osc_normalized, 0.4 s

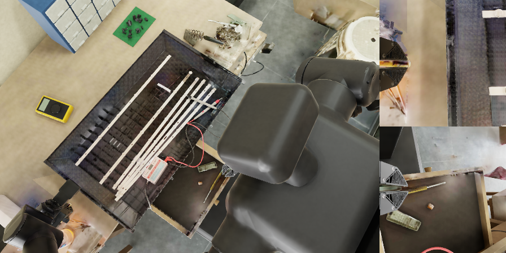R 57 -20 40, 9 57 -82, 98 -18 -1, 7. L 483 438 74, 14 -1 -99, -99 6 -14, 11. Camera 125 142 1173, 14 -20 -97, -82 -57 0

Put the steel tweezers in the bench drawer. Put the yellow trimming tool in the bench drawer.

[0.107, 0.605, -0.237, -0.017, -0.025, 0.256, 1.00, 0.000, 0.000, 0.000, 0.000, 0.000, 0.000, 1.00]
